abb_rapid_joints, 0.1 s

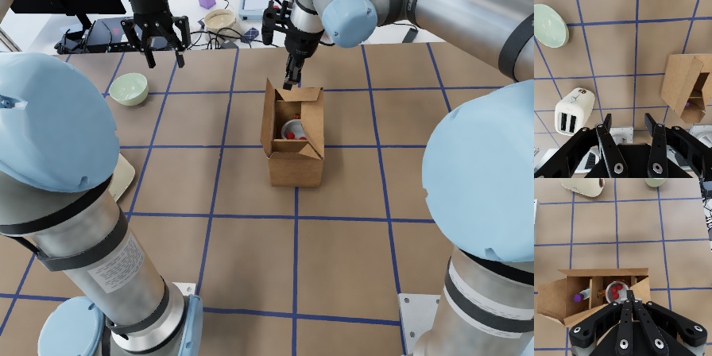R joints 108 -66 80 -110 -76 -70, 588 23 221, 1 26 -97, 100 -2 0, 0. L joints -85 -109 -68 -110 92 6, 555 300 323, -30 1 -95, -3 -100 0, 67. Camera 1 -2 775, 49 10 -87, 6 -100 -8
T_ROB_R: MoveAbsJ [108.3,-65.8,79.9,-110.2,-76.1,-69.7], vmax, fine, tool0;
T_ROB_R: g_MoveTo 0.3;
T_ROB_L: MoveAbsJ [-84.9,-108.7,-68.4,-110.0,91.9,6.4], vmax, fine, tool0;
T_ROB_L: g_MoveTo 66.6;

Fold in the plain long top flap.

T_ROB_R: MoveAbsJ [109.7,-66.8,79.2,-108.8,-76.3,-68.2], vmax, fine, tool0;
T_ROB_R: g_MoveTo 0.0;
T_ROB_L: g_MoveTo 66.4;
